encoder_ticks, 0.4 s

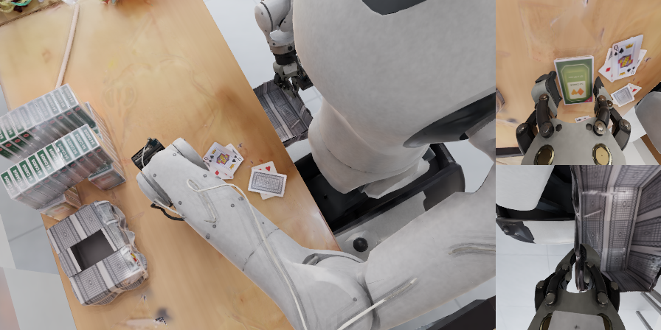R joints -150 -66 100 -109 -154 -42 -28, -47 -243 -78, -1 50 -87, 100 0 -1, 7. L joints 26 -86 -6 -74 30 -7 -73, 339 -77 45, -5 -17 -98, -96 -25 9, 62. Camera 336 195 852, -16 -31 -94, -88 47 0
337,1296,3186,806,294,1565,1727,7,2349,1066,1975,1209,2394,1970,1214,62

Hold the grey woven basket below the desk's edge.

355,1312,3156,792,333,1551,1776,0,2329,1040,2003,1237,2369,1959,1224,52
